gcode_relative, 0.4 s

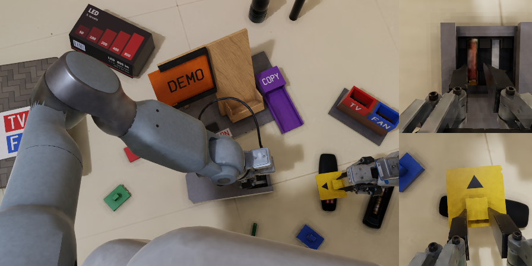R 316 -283 100, -13 38 -91, 94 34 1, 24. L 308 -68 24, 11 -32 -94, -94 -35 1, 18. Camera 101 41 1190, 24 5 -97, 20 -98 0

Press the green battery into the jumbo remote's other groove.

T1 G91 G1 X0.0 Y0.0 Z0.0 A0.0 B0.0 C0.0 S0.0
T2 G91 G1 X-51.5 Y-5.5 Z54.4 A2.0 B2.4 C19.2 S21.5
